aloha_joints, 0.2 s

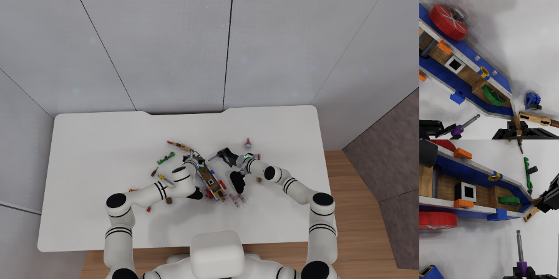R joints 50 101 30 45 -54 13 -140, 477 -38 42, 49 54 -69, 60 36 71, 12. L joints -58 -105 -41 -69 -31 57 -60, 458 67 67, 49 -11 -86, 22 97 0, 12. Camera 68 22 1350, 34 -1 -94, -3 -100 0
[-1.008, -1.839, -0.718, -1.202, -0.537, 1.003, -1.052, 0.19, 0.866, 1.769, 0.527, 0.778, -0.950, 0.219, -2.436, 0.19]

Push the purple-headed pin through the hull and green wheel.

[-1.008, -1.839, -0.718, -1.202, -0.537, 1.003, -1.052, 0.00, 0.842, 1.831, 0.614, 0.696, -0.951, 0.287, -2.540, 0.00]
